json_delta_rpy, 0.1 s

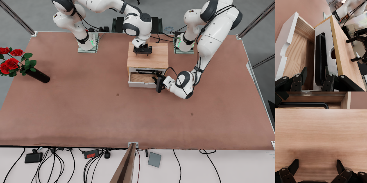R 255 64 208, 1 -1 -100, -5 -100 1, 89. L 422 161 161, -66 -59 -47, -61 4 79, 46. Camera 874 30 1050, -32 0 -95, -1 100 0

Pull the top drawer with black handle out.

{"left": {"position": {"x": -2.9, "y": -3.1, "z": -2.7}, "grip": 0.45}}
